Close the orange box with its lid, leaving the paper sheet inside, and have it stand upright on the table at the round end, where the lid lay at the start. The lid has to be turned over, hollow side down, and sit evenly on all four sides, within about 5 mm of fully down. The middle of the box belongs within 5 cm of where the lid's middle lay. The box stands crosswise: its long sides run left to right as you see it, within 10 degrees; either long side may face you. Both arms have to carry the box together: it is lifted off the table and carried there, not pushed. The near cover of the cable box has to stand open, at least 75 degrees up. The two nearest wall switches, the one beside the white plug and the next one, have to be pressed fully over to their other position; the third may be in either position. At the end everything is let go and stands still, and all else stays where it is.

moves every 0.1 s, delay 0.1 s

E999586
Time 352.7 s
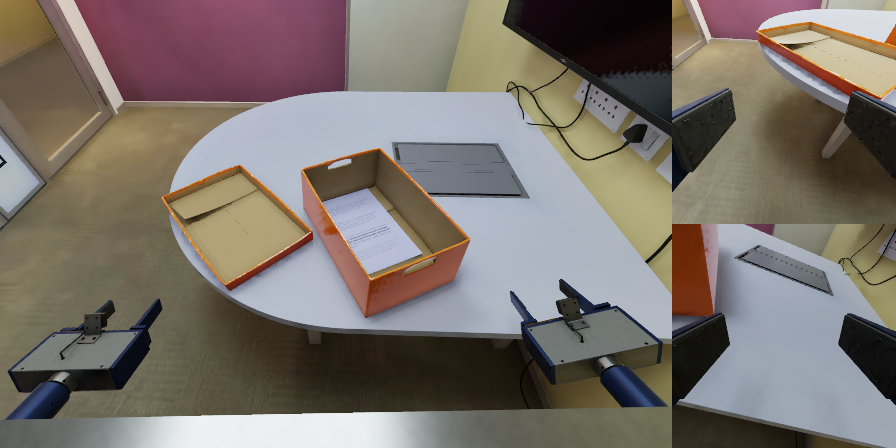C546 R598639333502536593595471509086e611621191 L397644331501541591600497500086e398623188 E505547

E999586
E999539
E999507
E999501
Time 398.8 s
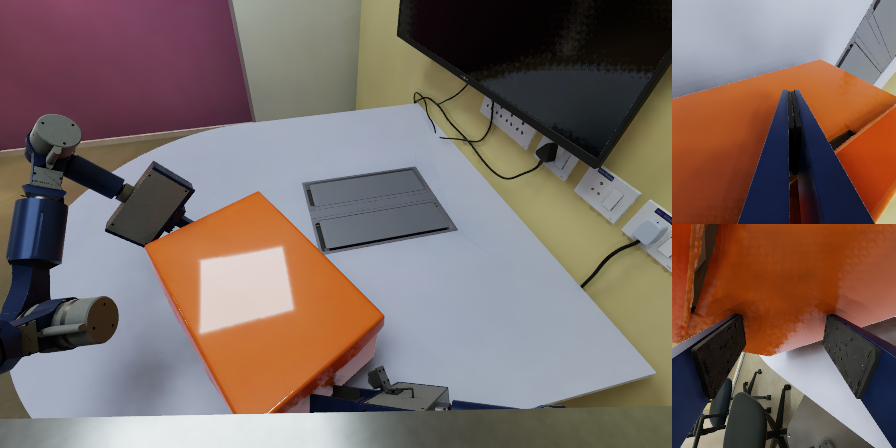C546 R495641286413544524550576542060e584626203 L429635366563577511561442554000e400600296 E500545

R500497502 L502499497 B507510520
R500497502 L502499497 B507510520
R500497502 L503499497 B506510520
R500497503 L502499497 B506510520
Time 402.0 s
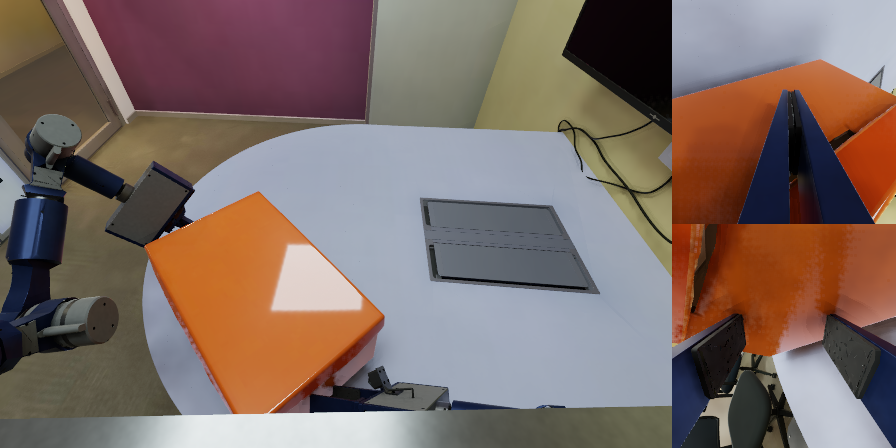C546 R493640287413543524550576542060e581626204 L427634368564577510561442554000e398600298 E500545

R499497503 L502499498 B507509520
R500497502 L502499497 B506509520
R500497502 L502499497 B506510520
R500497502 L502499497 B506510520
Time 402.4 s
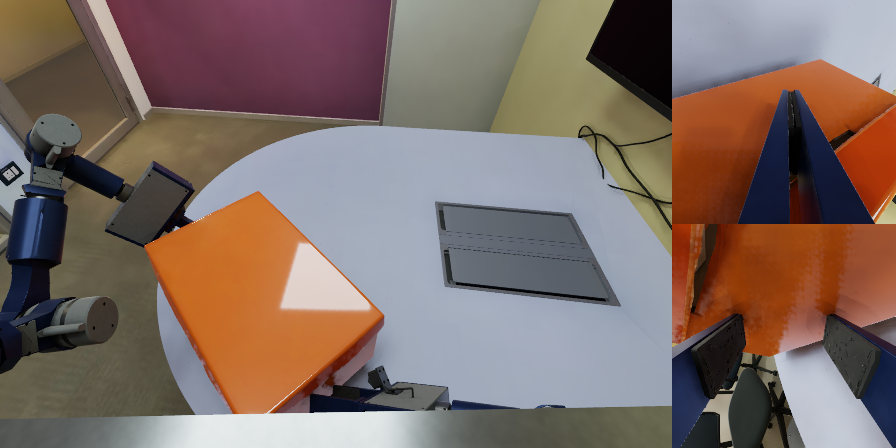C546 R491643290413543525550576541060e579629206 L426637371564577510561442553000e396602301 E500545

R500498502 L503500497 B507510520
R500498503 L503499497 B507509520
R500497503 L502499497 B507509520
R500497502 L502500497 B505507514
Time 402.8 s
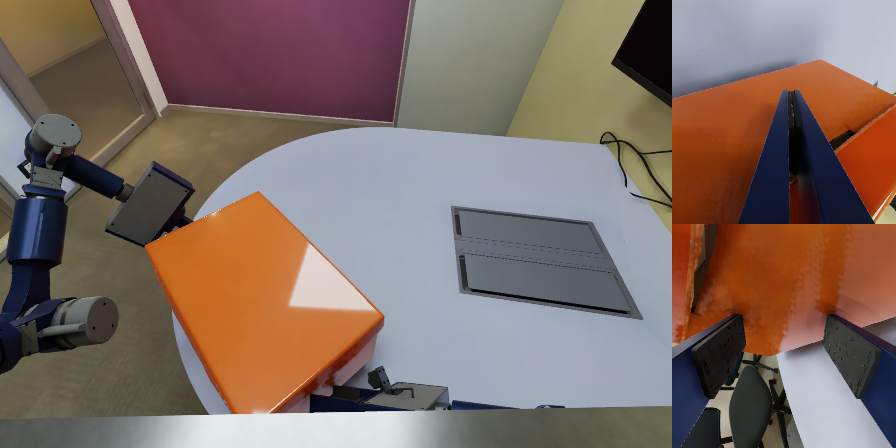C546 R494643289413544524550576542060e583628205 L429637369564576511561442554000e400602299 E500545

R500497502 L502499497 B503504508
R500497503 L502499497
R500497503 L502499498
R500497502 L502499498
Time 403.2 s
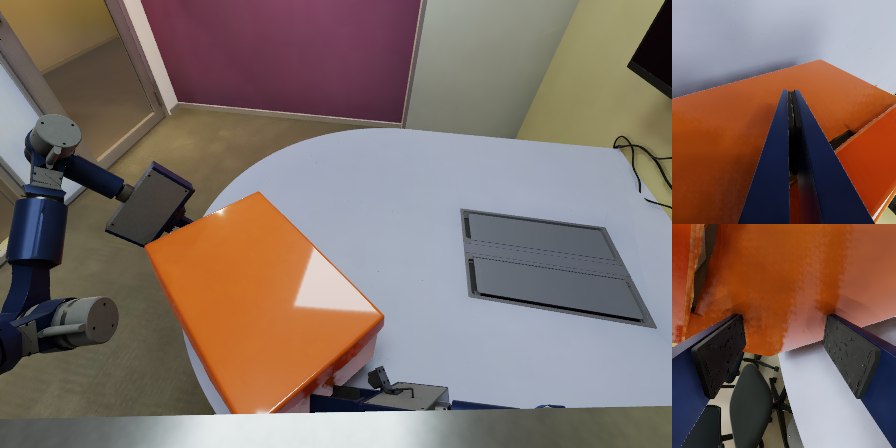C546 R490642290414544526551576540060e577627205 L426636373564577509562442552000e395601303 E500545

R500497502 L502499497
R500497502 L502499497
R503497508501498501500 L497499496499498499500
R506497514501494500500 L492499495499495499500
R509497522501490500500 L486499493500491500500
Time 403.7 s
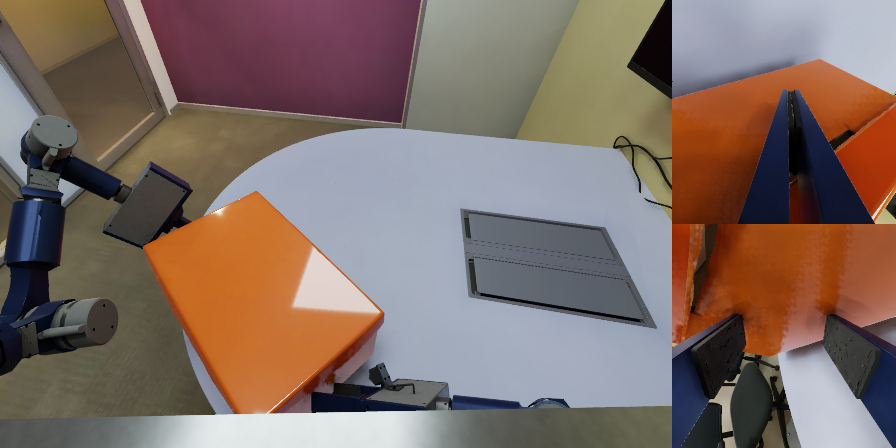C546 R491642292413543524549576542060e578629210 L425636372564576511560442554000e395602302 E500545

R511496528501488501500 L480500491500488500500
R512496535500486501500 L478501488499485499500
R512496539500483500500 L477501486499484499500
R510495541501483500500 L478501485499484499500
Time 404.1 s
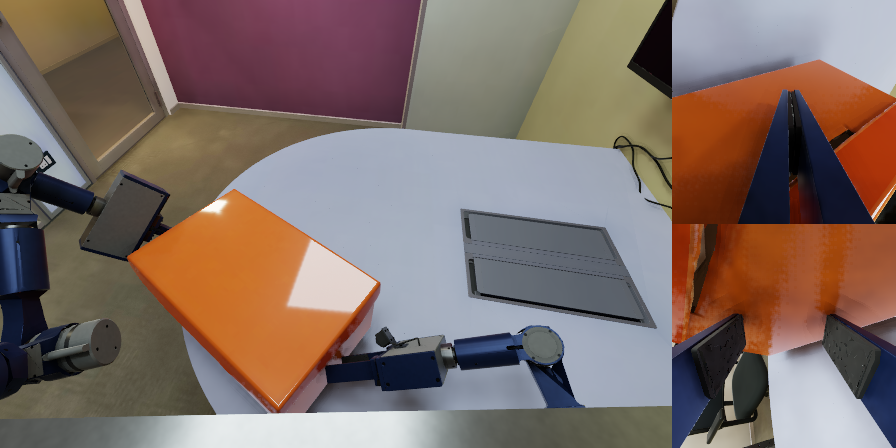C546 R496642304410543505539576551060e583634237 L415635369560576525547441566000e396610296 E500545

R508495542501484501500 L480501484499483499500
R506497543500484501500 L482502483499484500500
R505498544500484501500 L484503483499484500500
R502499540500485500500 L488506484500485499500
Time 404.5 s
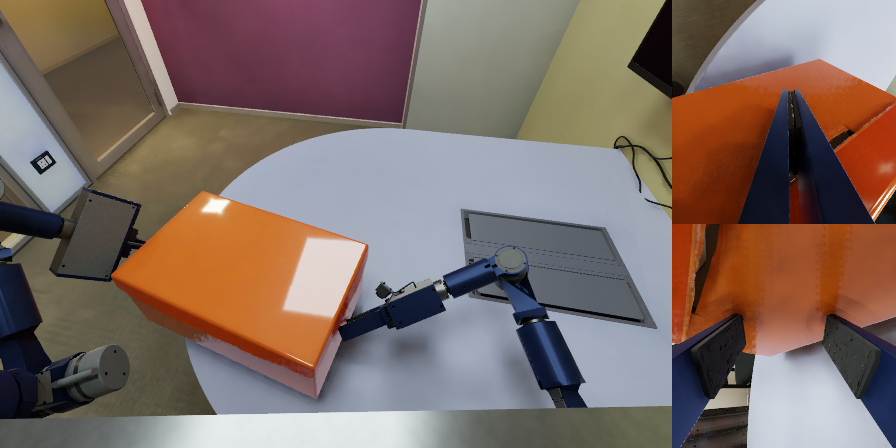C546 R501643322411543482524576560060e585627270 L405636363551576539528442576000e399617288 E500545

R500502537500487500500 L490508484500487499500
R499505528500490501500 L494510488499490499500
R498506521499493500500 L498512492499493499500
R497507511499497500500 L501512495500497499500
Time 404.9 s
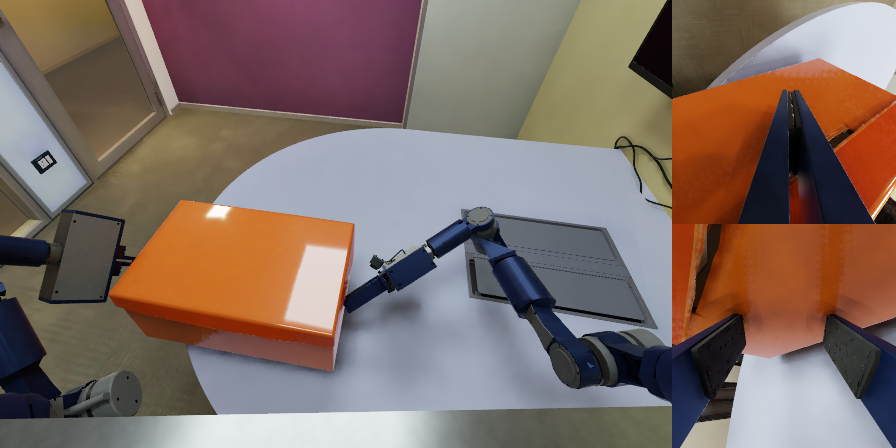C546 R502646336416542465512576563060e582612293 L400640357544576548513442580000e404622280 E500545

R497506504 L502511498
R498507501 L503508499
R498505501 L503506499
R498502501 L503504500
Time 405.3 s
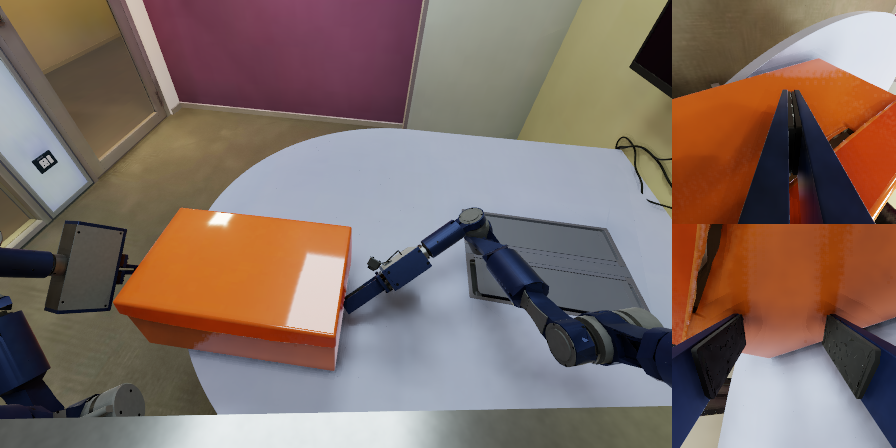C546 R502650337417542464511577563060e581607298 L400645356543576549512442580000e406624276 E500545

R498500501 L504502500
R498499501 L504500499
R498498501 L503499499
R499498501 L503499500
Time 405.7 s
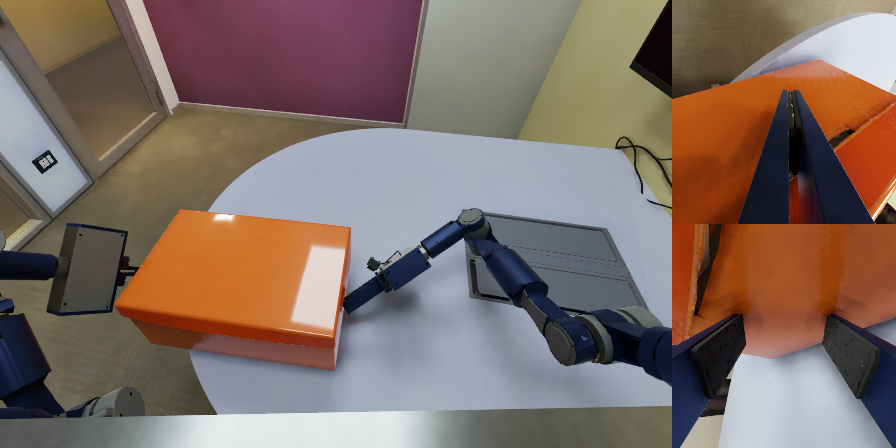C546 R502650337417542464512577563060e581607298 L400646356542576549511442580000e406625276 E500545

R499499501 L504498500
R498499501 L504498499
R498498501 L503499499
R498498501 L503499500
R498498501 L504498500
R502499501 L497498501
R506499500 L490499501
R511498499 L484499503
R515499498 L477498505
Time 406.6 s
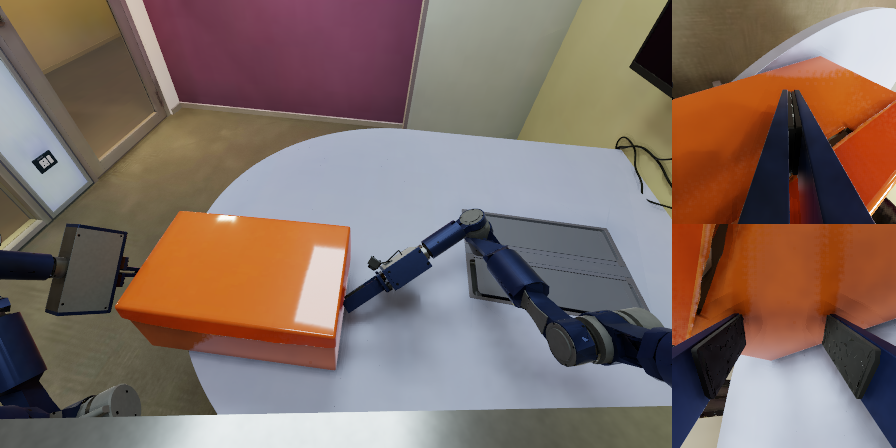C546 R502650338416541464511577563060e582608298 L399646356545576548512442581000e404624276 E500545

R519497497 L475496504
R520494497 L476494504
R512497498 L487495503
R503499500 L497497501
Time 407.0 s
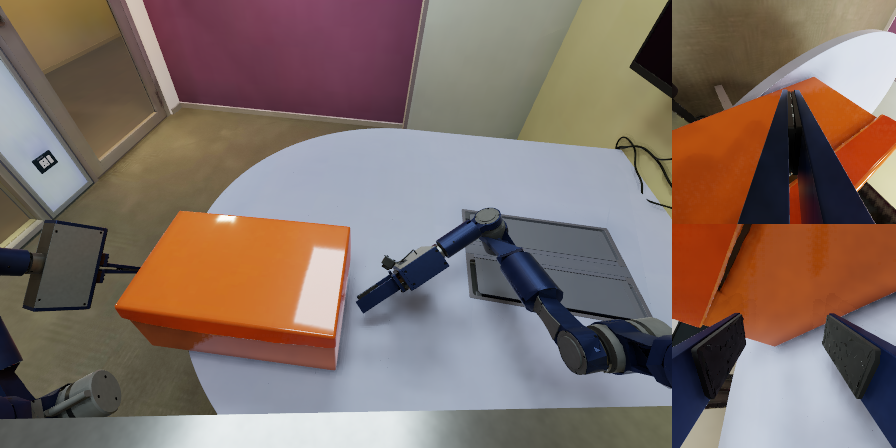C546 R509648337416541464511576564060e585610296 L389645358545576548512442581000e397623279 E500545

hold
hold
E275486
E275486
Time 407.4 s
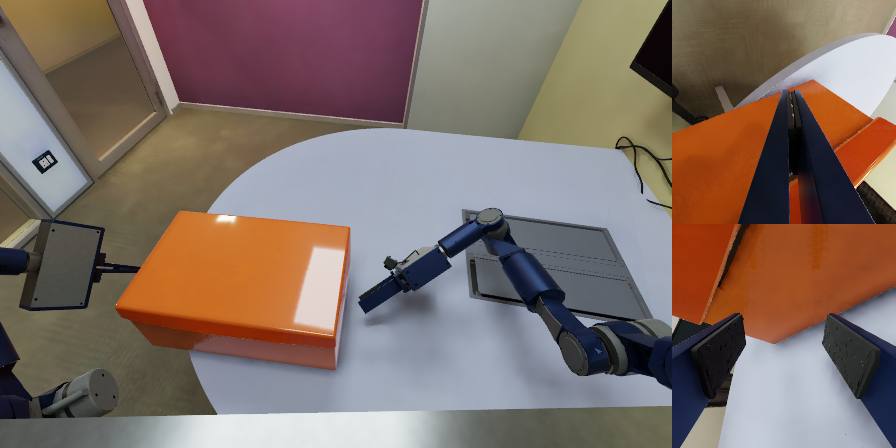C546 R510648336416541464511576564060e586610295 L388645357545576548512442581000e396622279 E494545

E323494
E393499
E465500
hold
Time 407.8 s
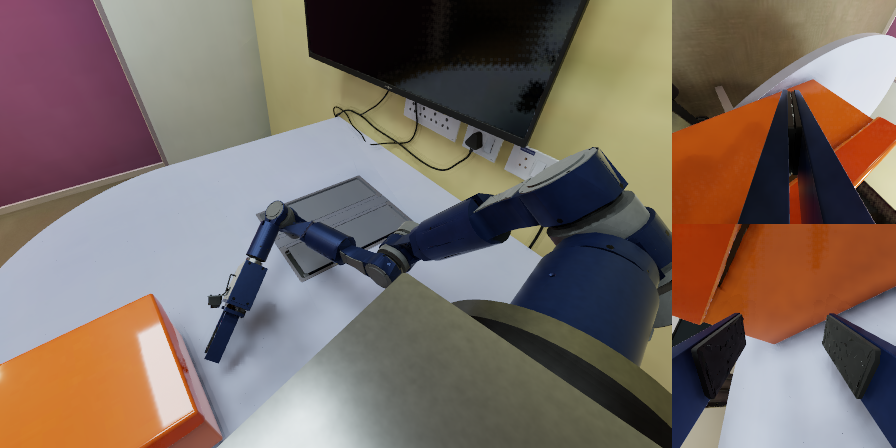C544 R439648316466541416462576552060e522610341 L339644244498576565451442565000e400622194 E456542

hold
hold
R504497507509507500526
R509495514518514500526
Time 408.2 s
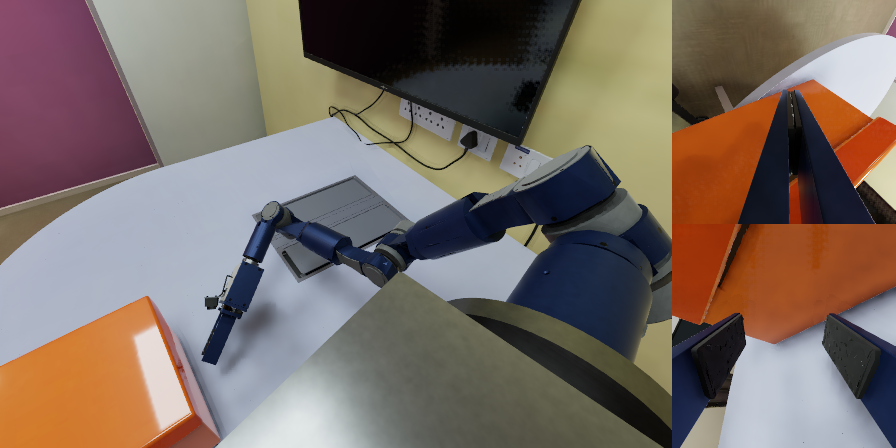C543 R440648316465544417463575555070e525612341 L340645243497576565450442565000e401623194 E455542

R516494521527521501506
R518492528534526501500
R520490531537529500500
R520489531536529500500
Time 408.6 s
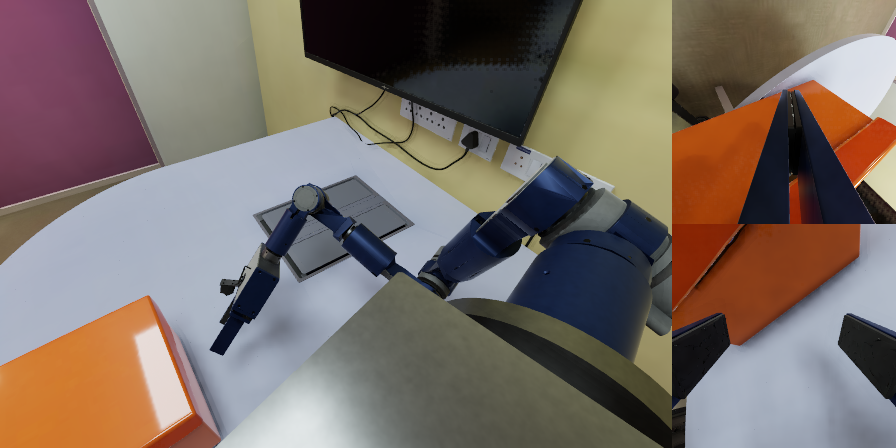C544 R444643326443571459489543590085e543624335 L339644242497576565450442565000e400622193 E455542

R522491533529531497500
R524492536522533495500
R527496541508537492500
R530500544496541491500
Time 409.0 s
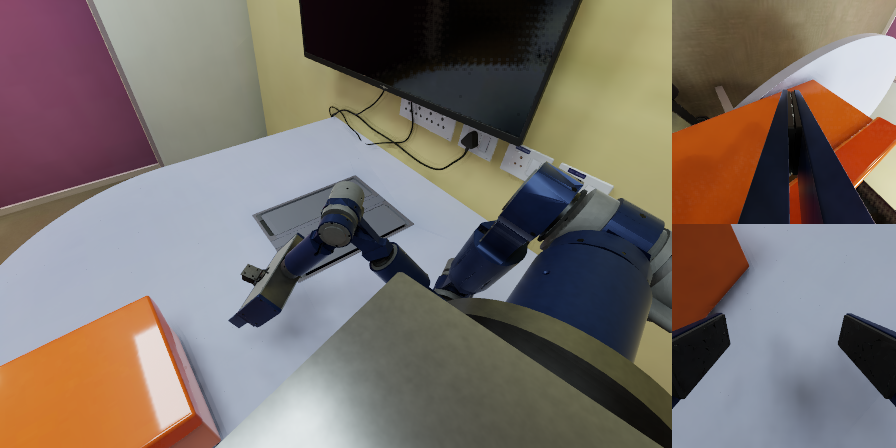C544 R454641342444581519538505592085e548627330 L339644242497576565450442565000e400622193 E455542

R531501545492542490500
R532502545490543490500
R532503544489544491500
R531503543488544492500
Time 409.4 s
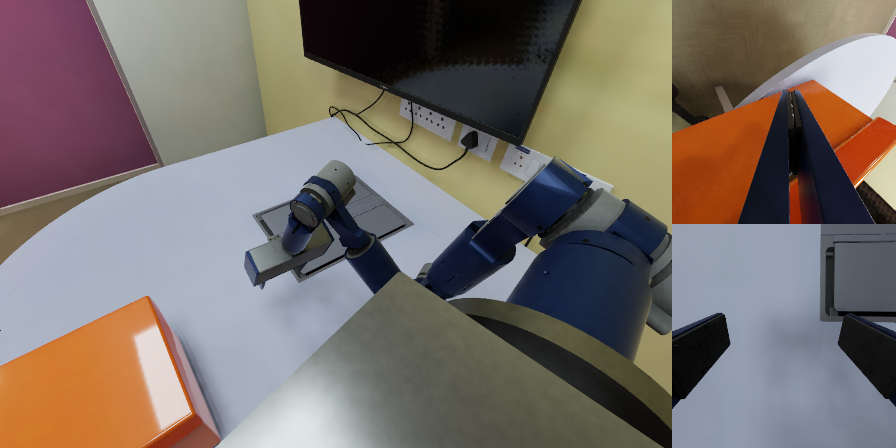C544 R468642362477591535588504548085e534624327 L339644242497576565450442565000e400622193 E455542

R528508540488544498500
R525512537489544502500
R524516533489544506500
R522518532490544509500
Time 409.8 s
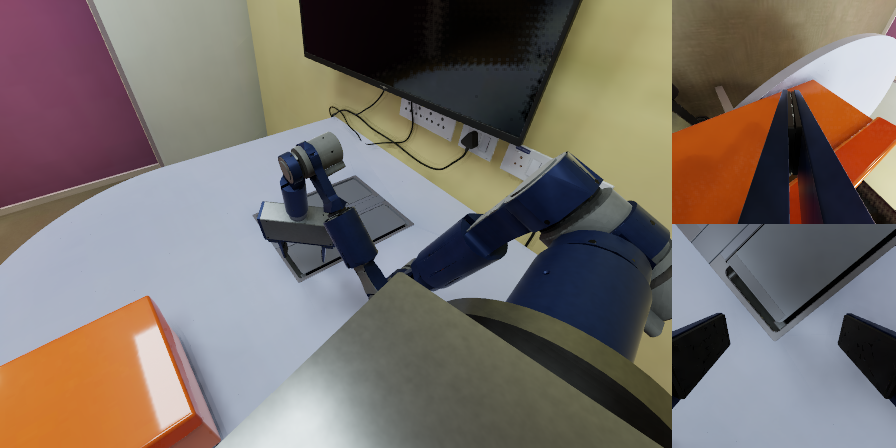C544 R480646379500597525598505480085e523618329 L339644242497576565450442565000e400622193 E455542

R522519531490543509500
R521519529490542508500
R517515524492534507500
R513511519494525506500
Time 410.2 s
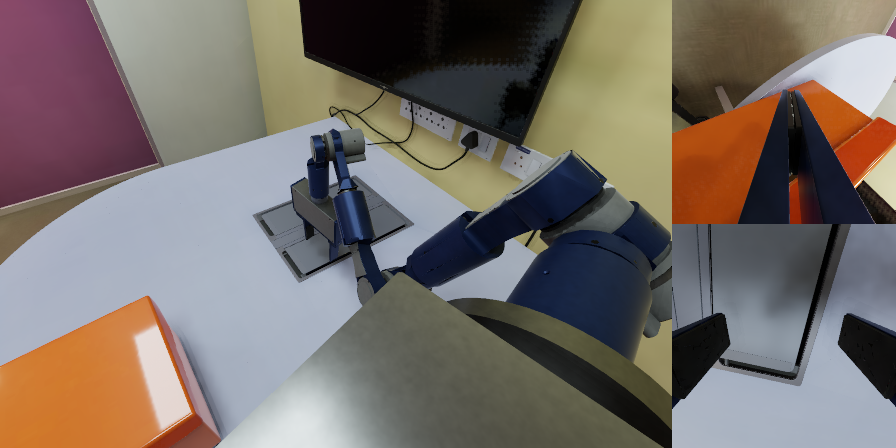C544 R489655393499599511564509424085e518615331 L339644242497576565450442565000e400622193 E455542

R506505510497513503500
R501500502
hold
hold
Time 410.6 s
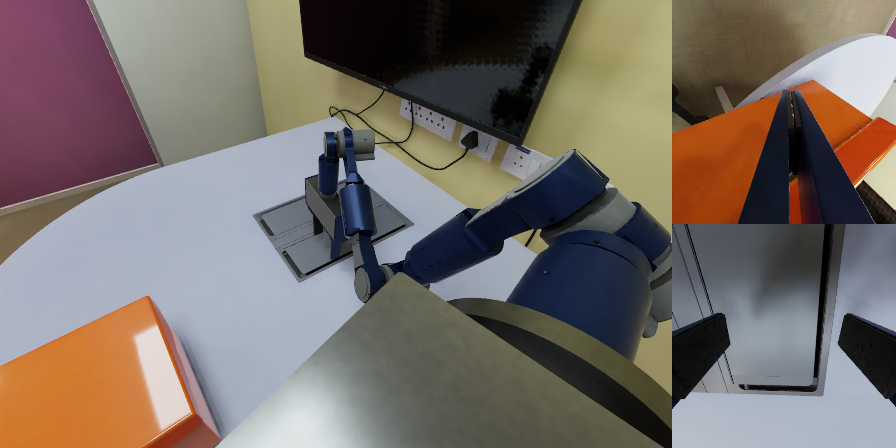C544 R491657396497600507550507414085e517614333 L339644242497576565450442565000e400622193 E455542

R500502501
R499504502
R499506502
R498507502
R498506503
R499505502
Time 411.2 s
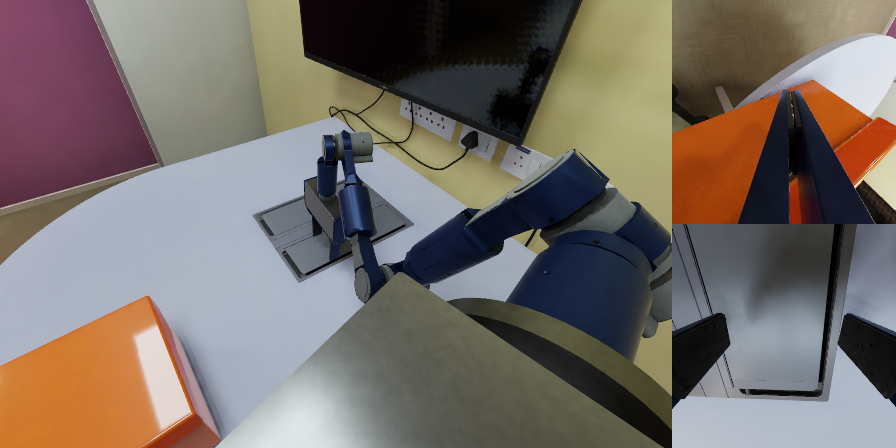C544 R490659397497600507550508414085e517614333 L339644242497576565450442565000e400622193 E455542

R500502501
hold
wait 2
R500502500
R500504500
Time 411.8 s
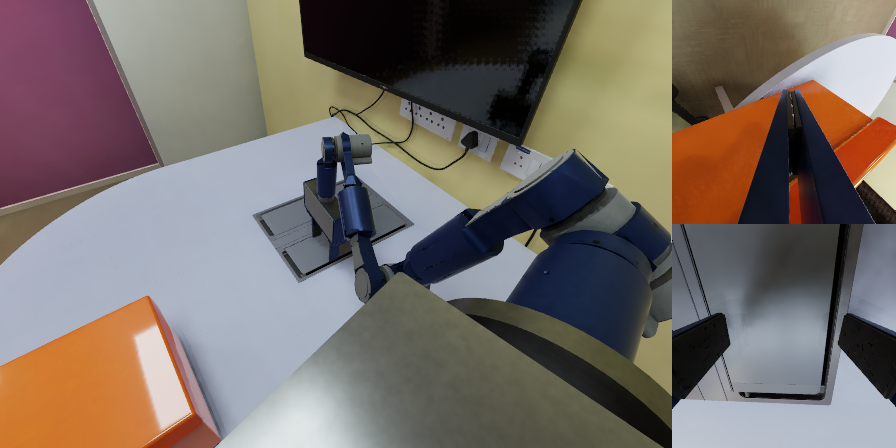C544 R490660398497600507550508414085e517614333 L339644242497576565450442565000e400622193 E455542

R500504500
hold
R500502500
R500503500
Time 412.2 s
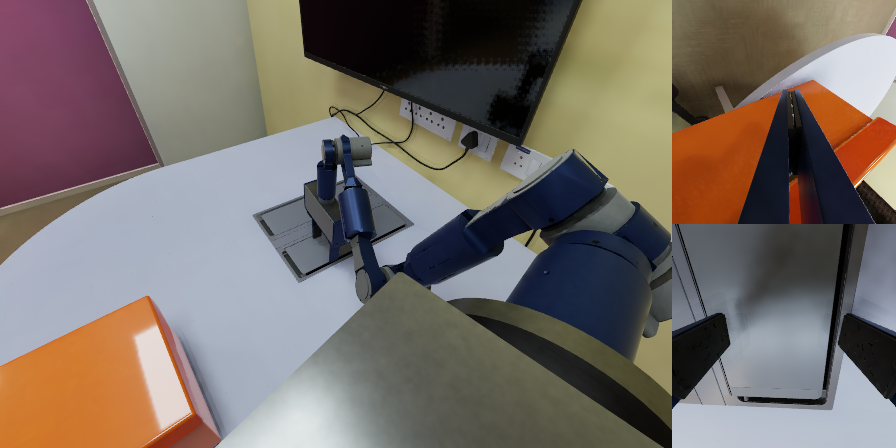C544 R490662398497600507550508414085e518614332 L339644242497576565450442565000e400622193 E455542

R500502500
R500502500
R500504500
R500502500
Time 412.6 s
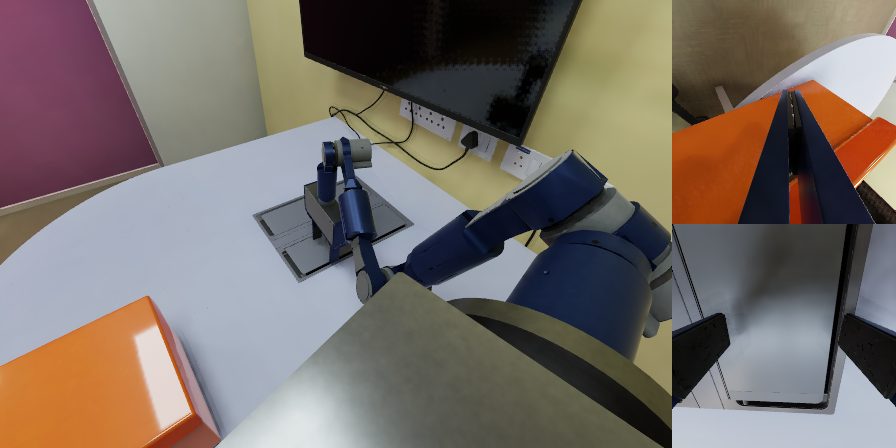C544 R490663398497600507550508414085e518615332 L339644242497576565450442565000e400622193 E455542

R500502500
R500504500
R500502500
hold
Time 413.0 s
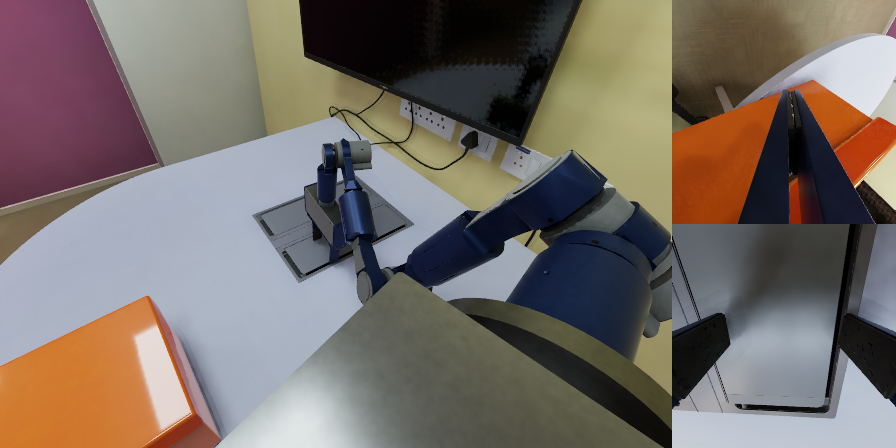C544 R490664398497600507550508414085e518615332 L339644242497576565450442565000e400622193 E455542

hold
R500499500
R501498500
R501498499
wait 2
R498500502
R497500504
R496500505
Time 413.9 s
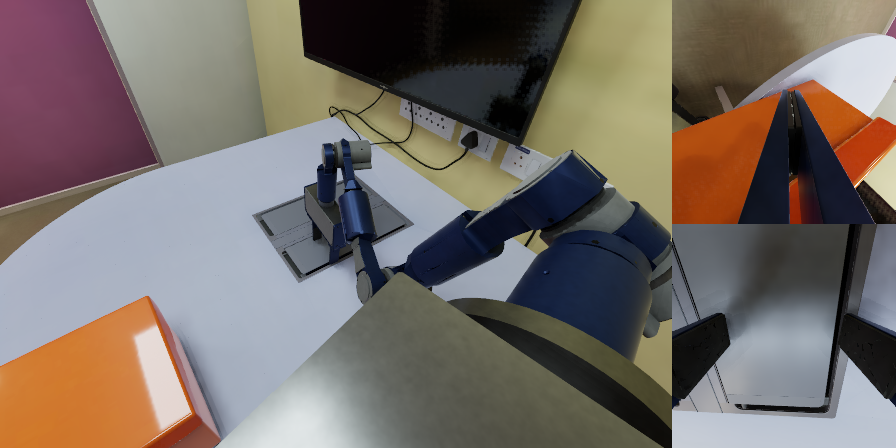C544 R490664398497600507550507414086e518615332 L339644242497576565450442565000e400622193 E455542

R495499507
R496499506
R497499505
R498498504
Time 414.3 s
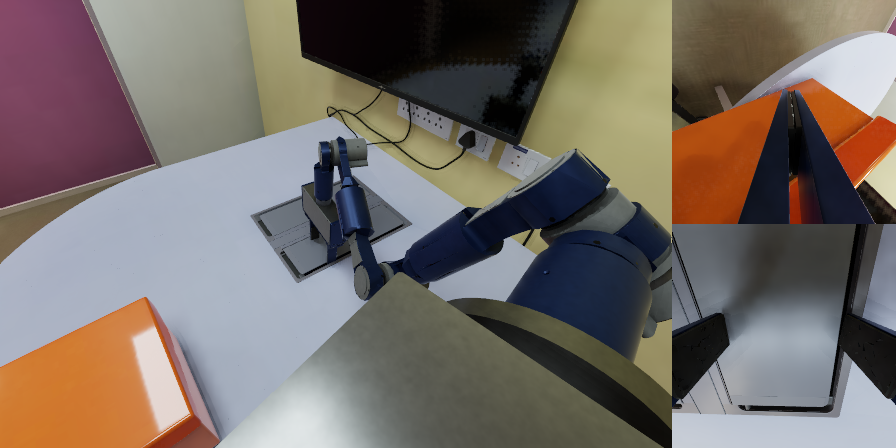C543 R490665400497600505550506413087e518614334 L340645244497576565450442565000e401623194 E455542

R498498503
R499498504500501500500
R498498504499501499500
R498496504498501498500
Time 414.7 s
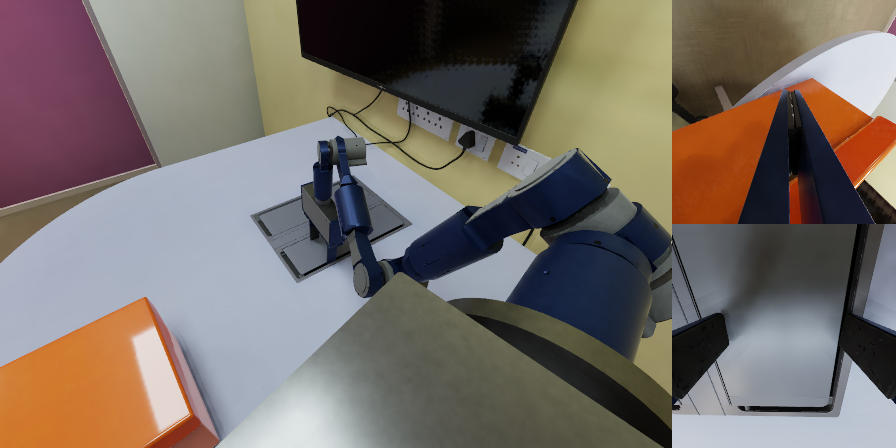C543 R490666400498600503550504413087e518613335 L340645244497576565450442565000e401623194 E455542

R499495504498501498500
R499495503497500499500
R498494503497500499500
R498496503
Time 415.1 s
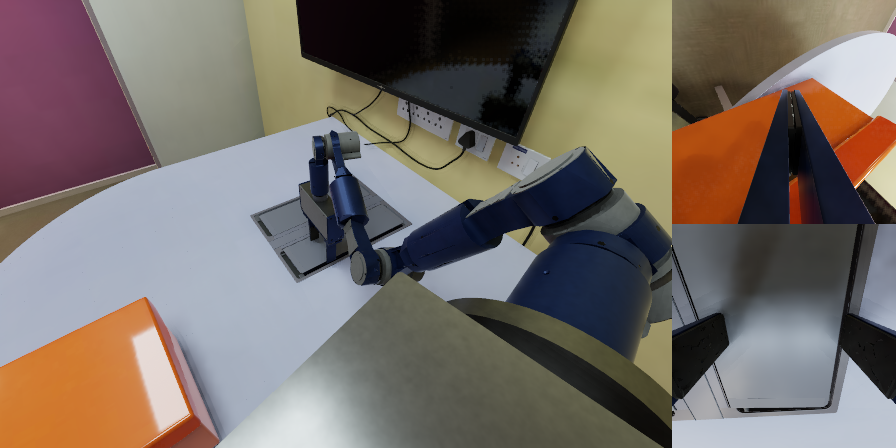C543 R490665400502600498550497414087e517610339 L340645244497576565450442565000e401623194 E455542

R499498503
R499498503
R499498503
R499498503
R499498503
R499499502
R499499503
R498498503498501505500
R498497503495501511500
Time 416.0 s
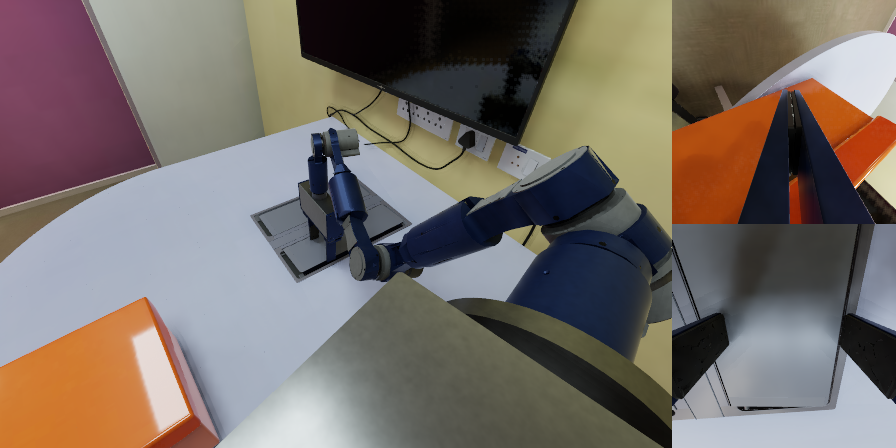C543 R490665400501600496550496414087e517609341 L340645244497576565450442565000e401623194 E455542

R499497504494501514500
R498497504494501514500
R498497503494501514500
R499497503494501515500
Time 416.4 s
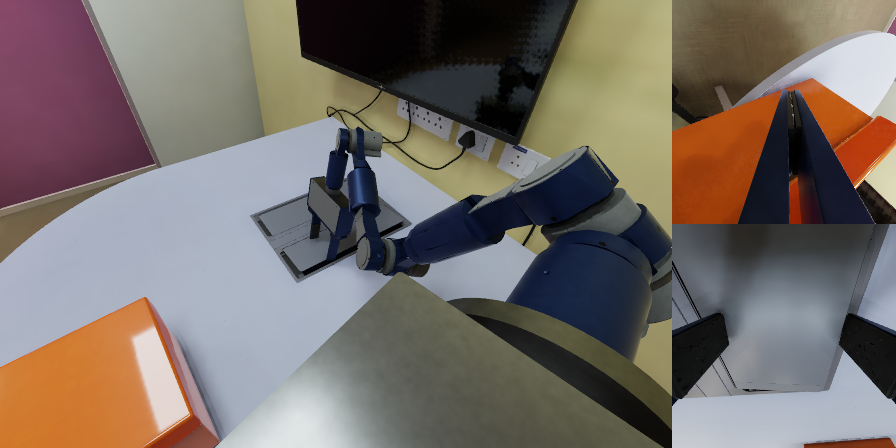C543 R490664400482597485551496414088e520609345 L340645244497576565450442565000e401623194 E455542

R498497502496497509500
R497497501499494504500
R497496502502494503500
R497495502503494502500
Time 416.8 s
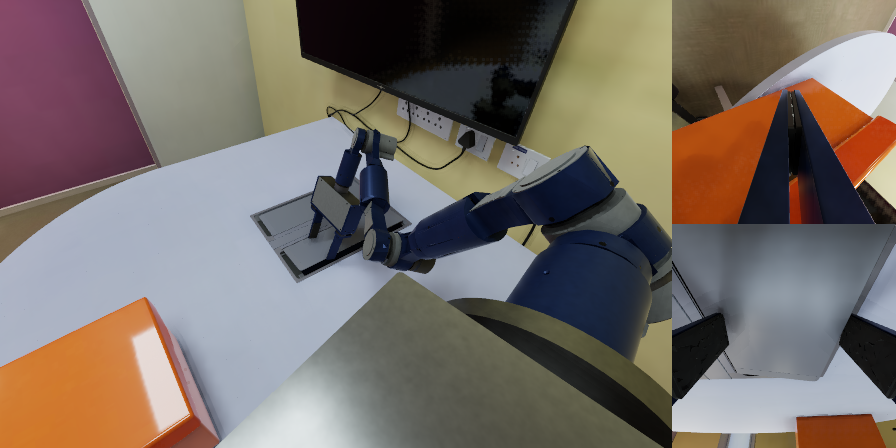C543 R489663400471593478555498417088e523608348 L340645244497576565450442565000e401623194 E455542

R498491503505498503500
R499487504507502505500
R498486504508502506500
R498485505508502505500
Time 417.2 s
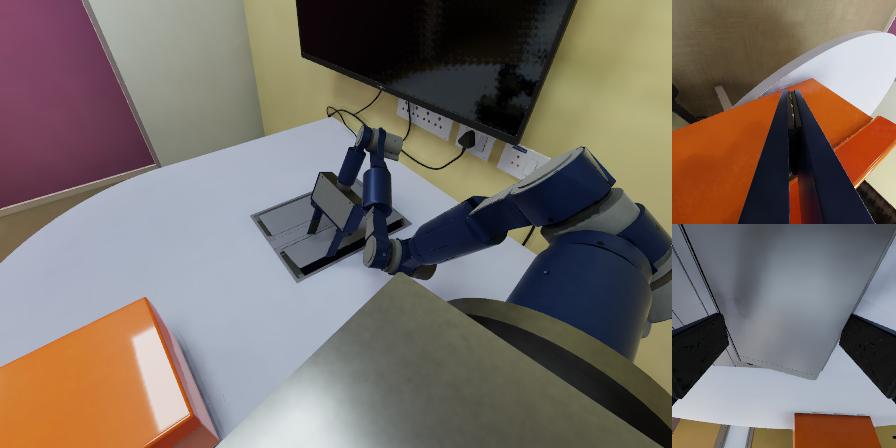C543 R489659400467593485556506417088e523610345 L340645244497576565450442565000e401623194 E455542

R498485505508503505500
R498484506508503506500
R497483507510503503500
R496482508512503501500
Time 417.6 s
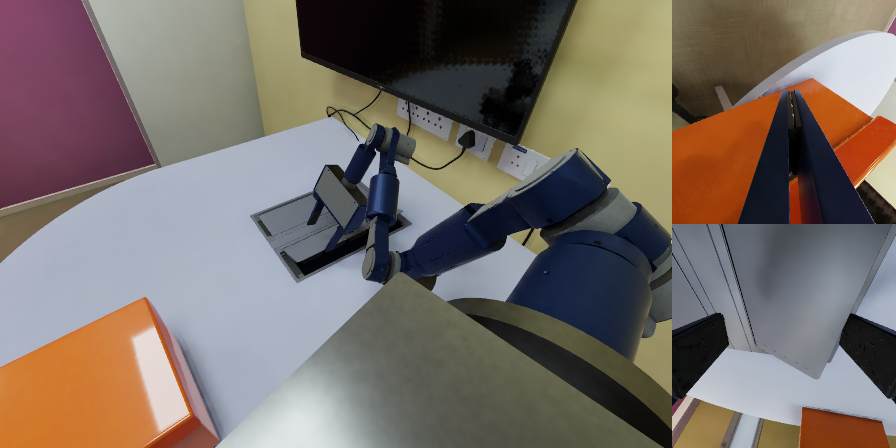C543 R488653401460592496552519417088e522613340 L340645244497576565450442565000e401623194 E455542

R496482509513504499500
R495481510513505498500
R495483512515505499500
R495485511516505500500
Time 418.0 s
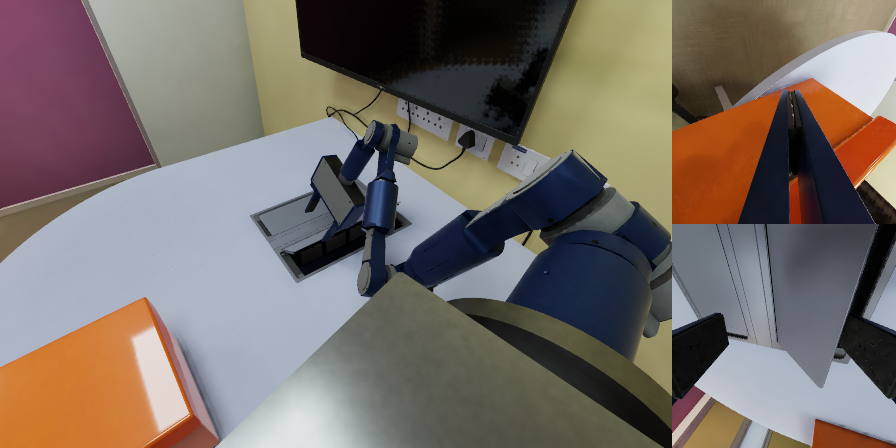C543 R487645406462591517547535419088e520616333 L340645243497576565450442565000e401623194 E455542

R493486510516504500500
R492487511516504500500
R492488511516504501500
R492489511515503501500
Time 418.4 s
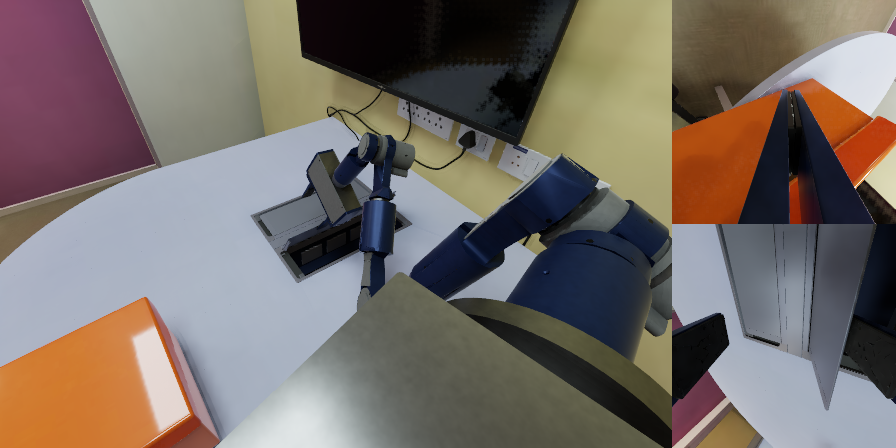C543 R484639411464583542541555428087e519620324 L340645244497576565450442565000e401623194 E455542

R491493511510502498500
R490495512505501495500
R491496511502500497500
R493497509
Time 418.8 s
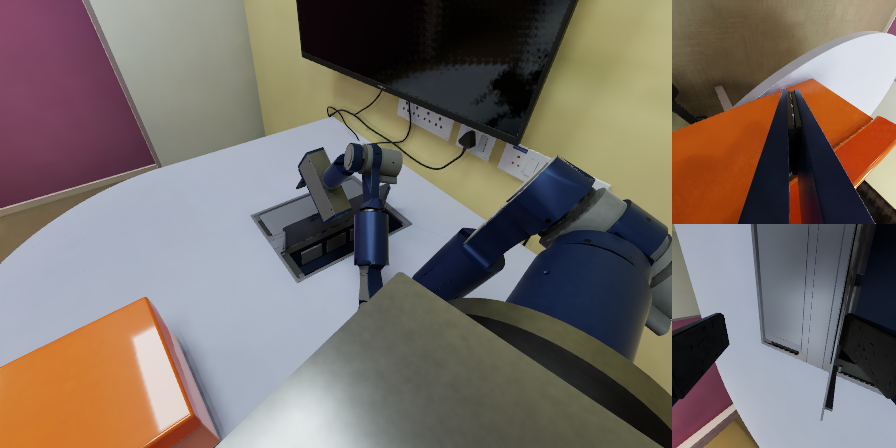C543 R480637416467578554542563434087e519621319 L340645244497576565450442565000e401623194 E455542

R497498505
R499499502
hold
hold
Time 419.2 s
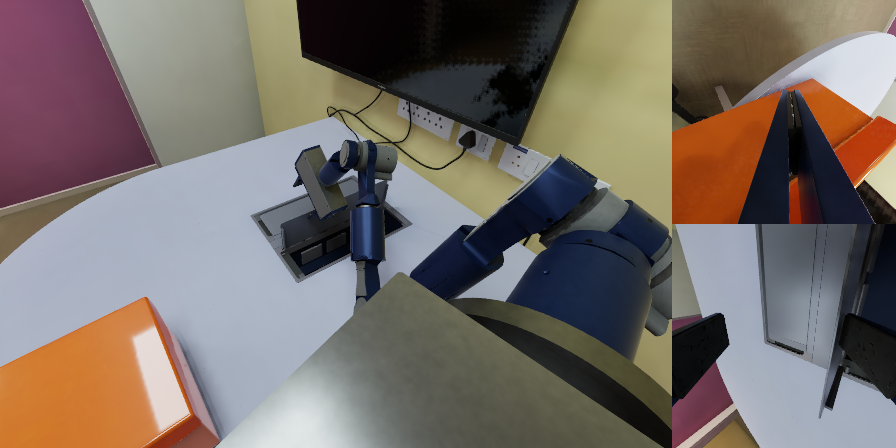C543 R479637418467578553542563434087e518620321 L340645244497576565450442565000e401623194 E455542

hold
hold
R505496493500500500460
R510494485500500500460
R517492479501500499460
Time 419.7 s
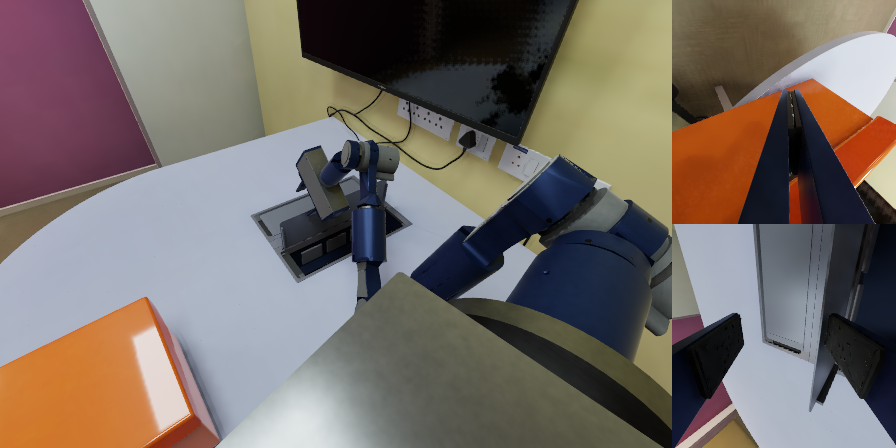C543 R480635416467578554542563434057e519620320 L340645244497576565450442565000e401623194 E455542

R523489476501501498460
R536490481503504493468
R547489486505507489482
R555489490505508486500
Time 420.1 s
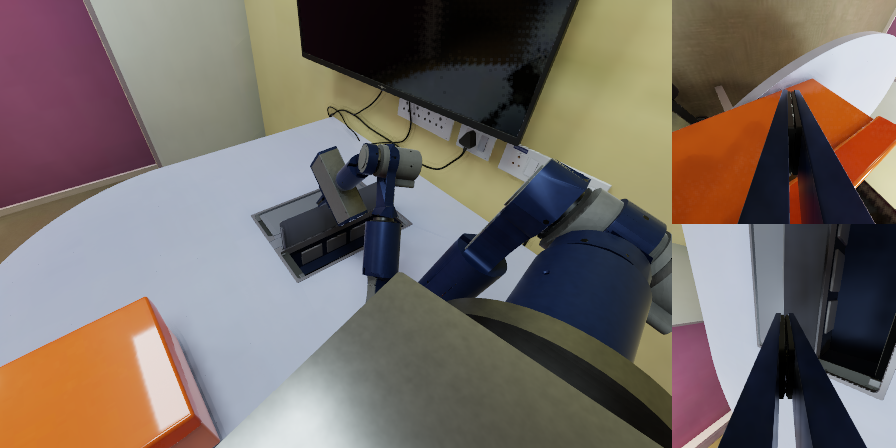C543 R493631408475577558543563435000e522624316 L340645244497576565450442565000e401623194 E455542

R560488493506509484500
R561488494507509484500
R560489494507509484500
R561488494506509484500
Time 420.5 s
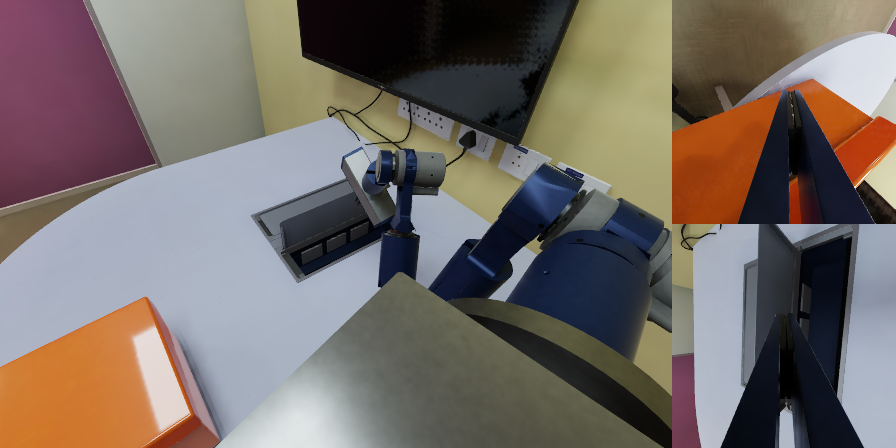C543 R519626405501574567549558435000e529628314 L340645244497576565450442565000e401623194 E455542

R561488494506509484500
R561491496505508482500
R561495497503506481500
R562496499501505480500
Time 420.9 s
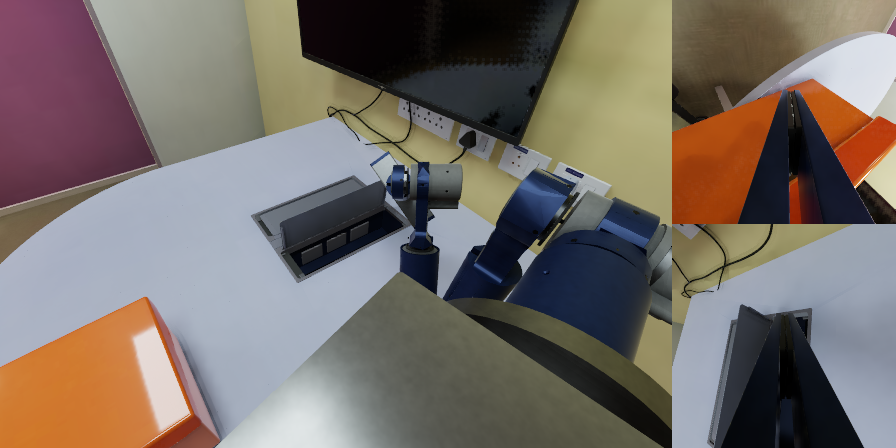C543 R545622403528564571555550433000e540632313 L340645244497576565450442565000e401623194 E455542

R563498501500504478500
R563499502500504478500
R562499502499504479500
R562498502499504479500
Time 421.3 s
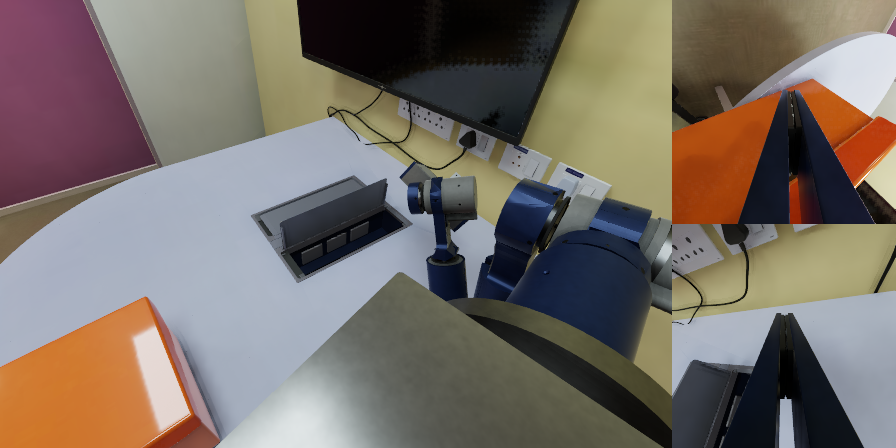C543 R572621404551551569564532430000e558636311 L340645244497576565450442565000e401623194 E455542

R562498501500504478500
R561499501499503478500
R560499501499503479500
R548498501500503483500e529494481
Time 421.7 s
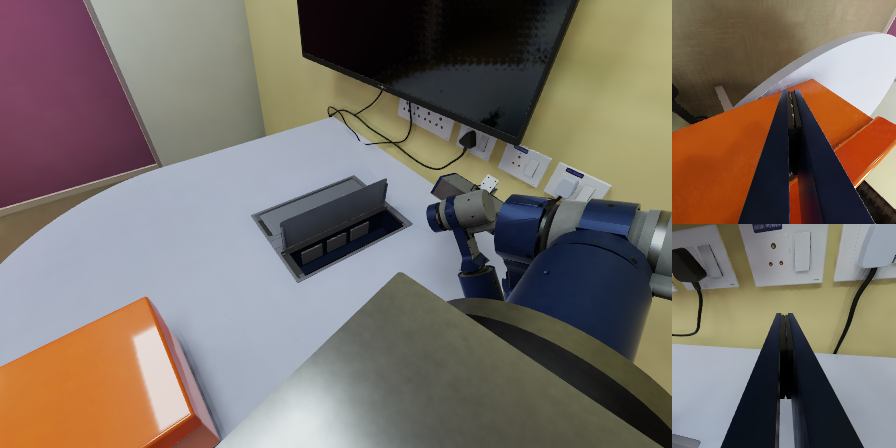C543 R599621405568531566567510426000e578635304 L340645244497576565450442565000e401623194 E455542

R537499501499503487500e519495486
R519500500499502493500
R504499499
hold
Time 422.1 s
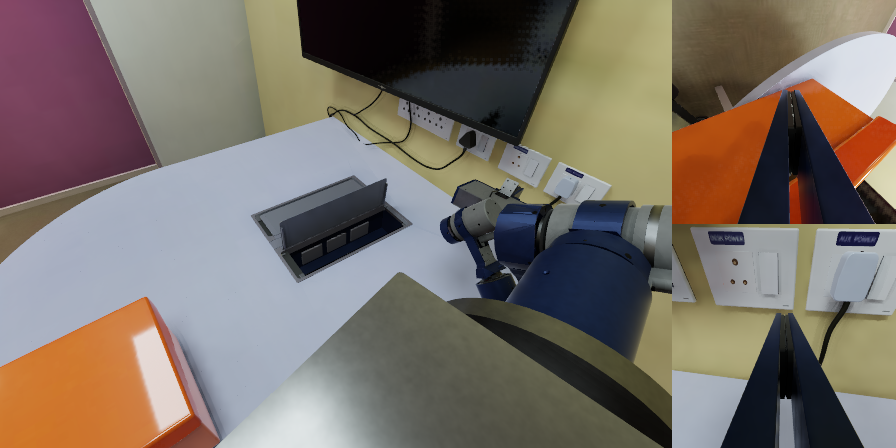C543 R612621405575521563565499424000e586633299 L340645244497576565450442565000e401623194 E455542

hold
hold
R505501512500499500500
R510502523
R515502529500499500500
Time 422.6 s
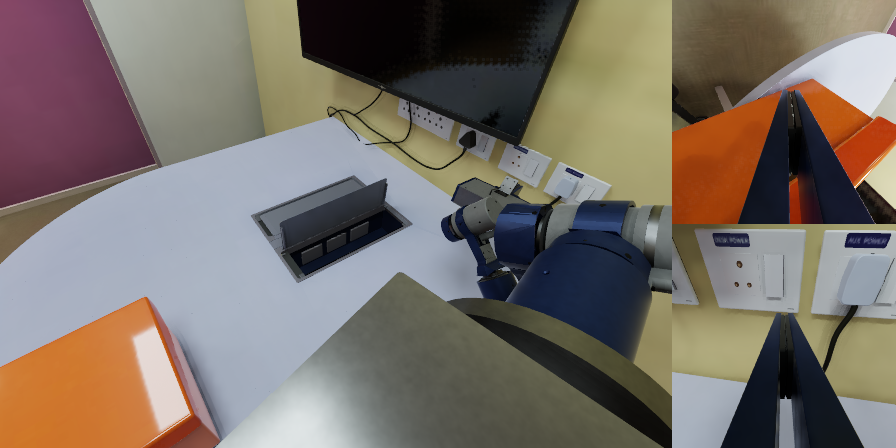C543 R613621409574520564566499425000e587633301 L340645244497576565450442565000e401623194 E455542

R519502532
R518501523
R515499514500499500500
R508499506
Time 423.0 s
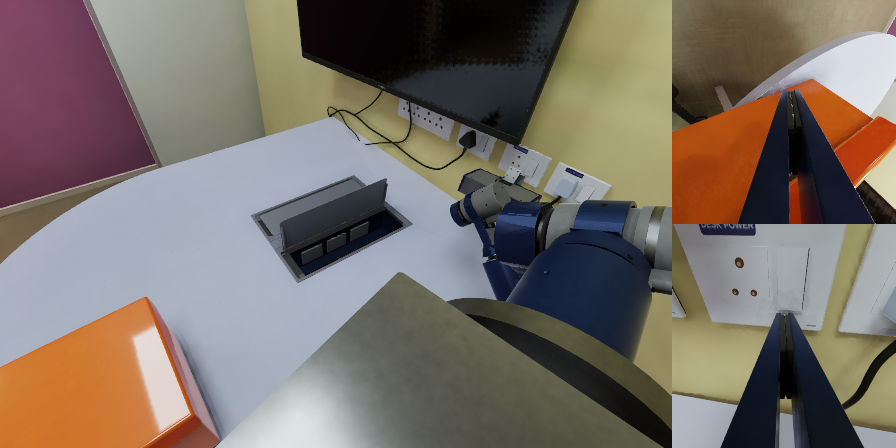C543 R620622420573520565566499425000e591632309 L340645244497576565450442565000e401623194 E455542

hold
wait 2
R501500501
R503501502
R504501502
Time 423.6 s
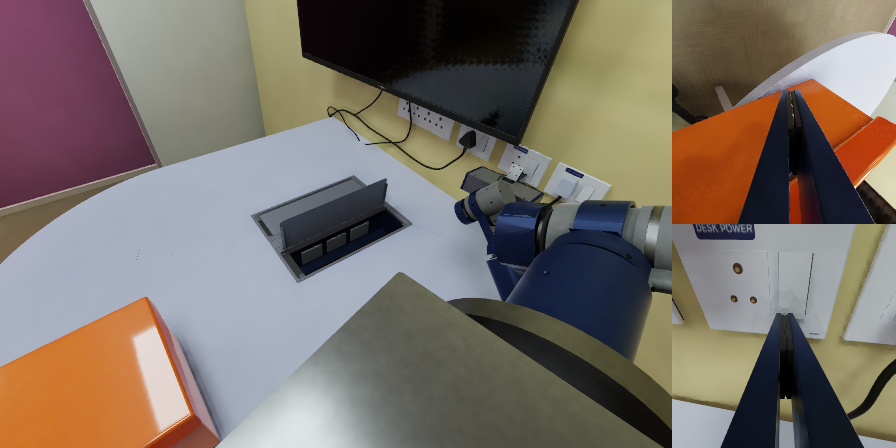C543 R622622421573520565567499426000e592631309 L340645244497576565450442565000e401623194 E455542

R504501501
R504501501
R503501502e509495502
R503500502e511495503
